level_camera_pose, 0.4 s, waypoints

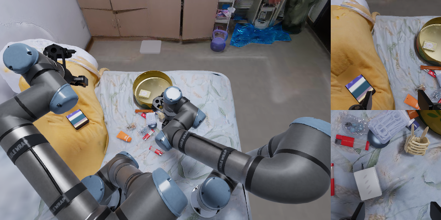R 32 884 511, 1 98 17, 50 -15 85, 87. L -367 581 508, -3 88 48, 100 1 3, 65. Camera 1048, 0 83 55, 100 0 0
R508721378501598517550485585087 L408645377497588548600501503065

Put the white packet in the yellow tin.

R502739367507599511525487596087
